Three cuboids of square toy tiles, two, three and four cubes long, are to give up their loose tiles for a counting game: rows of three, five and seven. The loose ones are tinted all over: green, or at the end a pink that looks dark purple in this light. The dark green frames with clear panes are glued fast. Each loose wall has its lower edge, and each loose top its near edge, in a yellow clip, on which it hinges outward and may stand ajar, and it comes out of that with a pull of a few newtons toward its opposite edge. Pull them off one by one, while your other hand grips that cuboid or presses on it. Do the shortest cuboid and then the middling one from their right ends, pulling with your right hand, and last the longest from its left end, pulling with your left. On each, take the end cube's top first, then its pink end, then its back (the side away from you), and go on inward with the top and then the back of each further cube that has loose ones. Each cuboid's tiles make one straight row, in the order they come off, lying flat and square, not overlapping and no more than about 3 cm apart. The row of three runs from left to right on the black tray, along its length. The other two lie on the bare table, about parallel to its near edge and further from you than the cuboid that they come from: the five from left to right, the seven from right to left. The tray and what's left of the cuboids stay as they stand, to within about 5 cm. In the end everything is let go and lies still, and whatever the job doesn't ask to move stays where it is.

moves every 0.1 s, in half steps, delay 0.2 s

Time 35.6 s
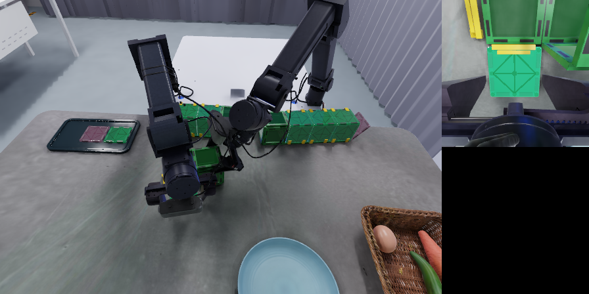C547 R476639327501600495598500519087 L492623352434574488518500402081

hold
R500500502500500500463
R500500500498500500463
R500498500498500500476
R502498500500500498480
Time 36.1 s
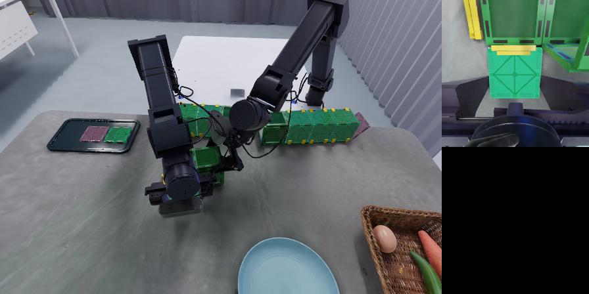C547 R476639327501600495598500519074 L492623352434574488518500402081

R502498500500500498480
R502498500500500498480
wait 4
R502496496494500498490
R504492494488500497490
R505490482488500497490
R508490470490498499490
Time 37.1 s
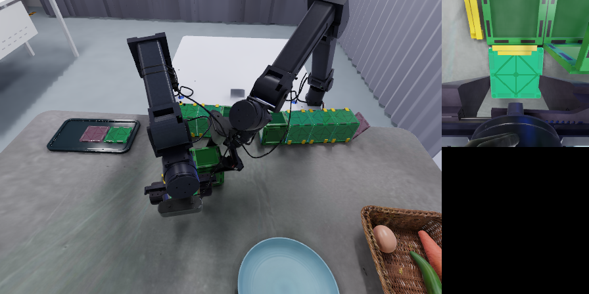C547 R476639327501600493598500519070 L492623352434574488518500402081

R510490461494498498490
R506492462 L499500510
R503492472 L495500516506504502490
R499494480 L495500518506506502490
R476494493500504506490 L496500508
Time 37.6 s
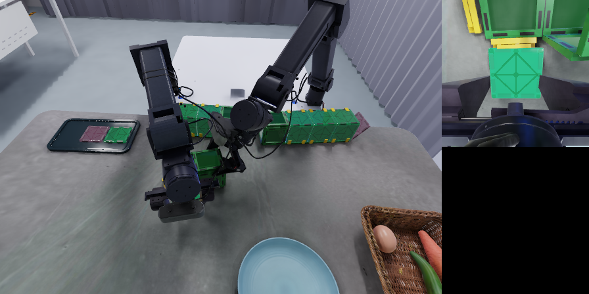C547 R478637321504599488598498519071 L493623350435575485521499402081

R458492498502508508490
R432494494502516506490
R415496490502522506490
R407500491502526506490
R436496493500518506490
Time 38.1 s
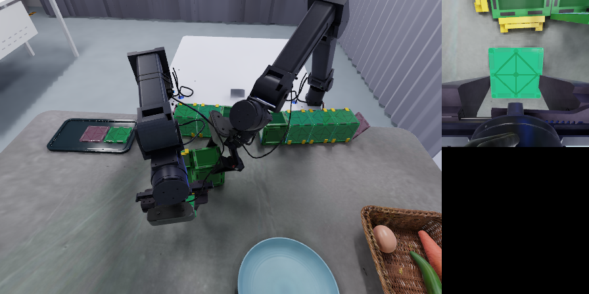C547 R473635318505599488599497514071 L493623352435575488519500402081

R438494497500518506490
R430496502500520506490
R412496501500526506490
R434494496498520506490
R436494505500522506490
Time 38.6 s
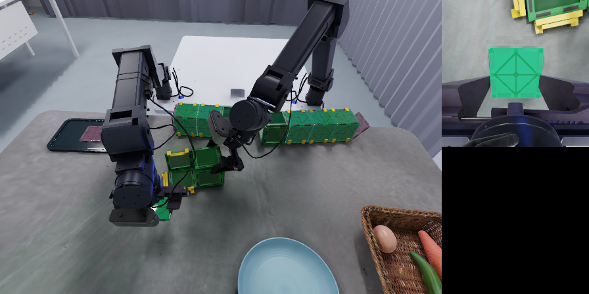C547 R460635318503600491600497500071 L492623352435575488518501402081

R435496515500524506490
R421494516500528504490
R413492517498532506490
R415496527500534506490
R429496528500530506490
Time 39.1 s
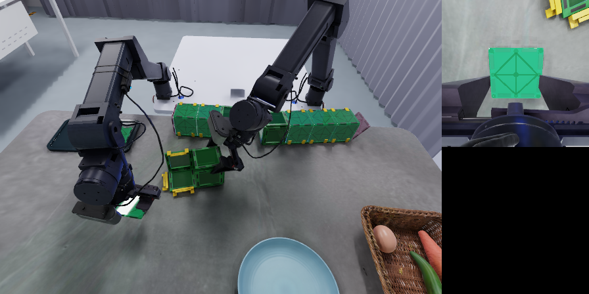C547 R442635321501600492598497478071 L492623352435575488518501402081

R430496532500530506490
R426496538500530506490
R430494538500528506490
R434494542500530506490
R436496547500530506490
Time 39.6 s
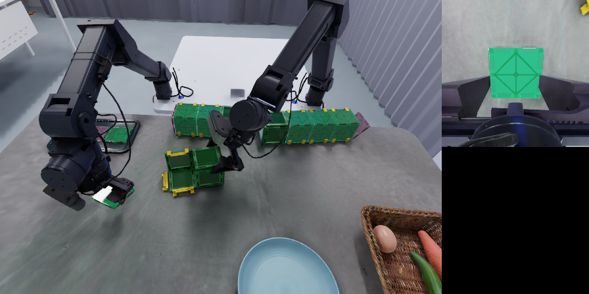C547 R429635329500600494591497458071 L492623352435575488518501402081

R438496547500530506490
R439496549500530506490
R441496555500530504490
R443496557502530504490
R443496555502530504490
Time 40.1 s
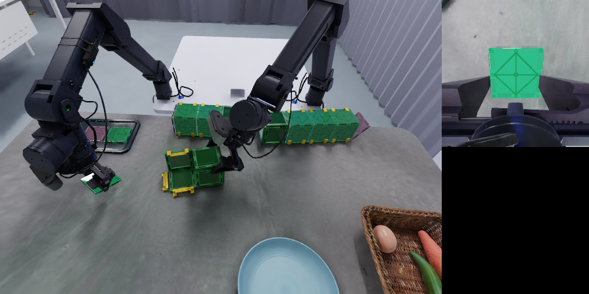C547 R417634340499600495579498439071 L492623352435575488518501402081

R445496559502530506490
R447496561502530506490
R445496561502530504490
R445496563502530504490
R447496565502528504490
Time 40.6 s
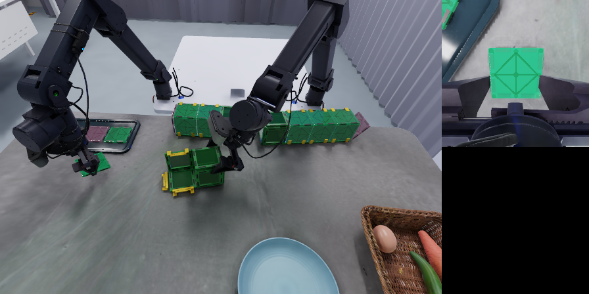C547 R406634354500600497562498422071 L492623352435575488518501402081

R447496563502528504490
R447496563502530504490
R447496563502528504490
R447496565504528504490
R445496565504530504490
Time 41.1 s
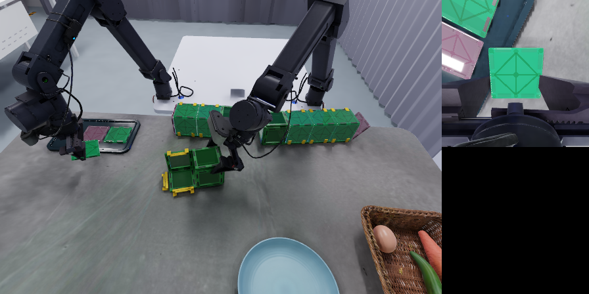C547 R395634369501600498542498409071 L492623352435575488518501402081

R447498563504528504490
R445496561504528504490
R443496559504530502490
R443496559504528502490
R451500553504526502490
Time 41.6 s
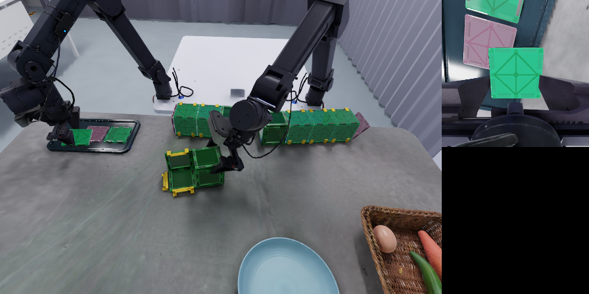C547 R384633382502600498520498402071 L492623352435575488518501402081

R458502542504522502490
R464504534504518502490
R470504530504514502490
R477504525506512502490
R483510519506506504490
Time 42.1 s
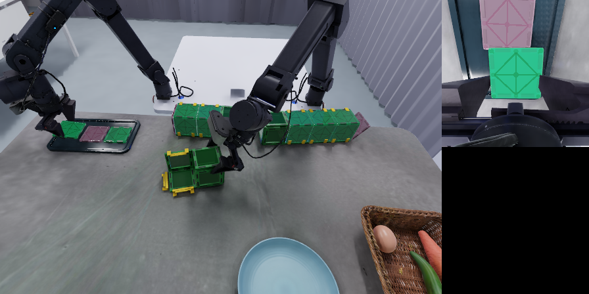C547 R373634393503600497499497400071 L492623352435575488518501402081

R489514515506502504490
R491518513506502504490
R491518513506500504490
R493518512506500504490
R493516512506500504490
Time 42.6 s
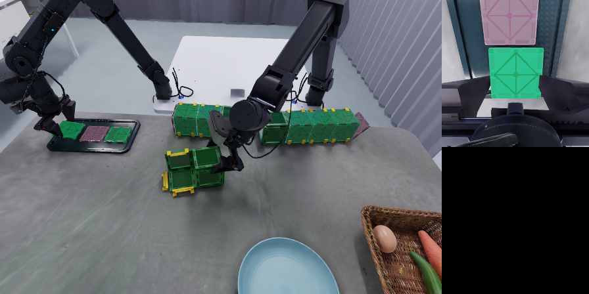C547 R371636394503600497495497400071 L492623352435575488518501402081

R493510512506500504490
R493506512506500504490
R493504512506500504490
R495502512506500504490
R495502512506500502490
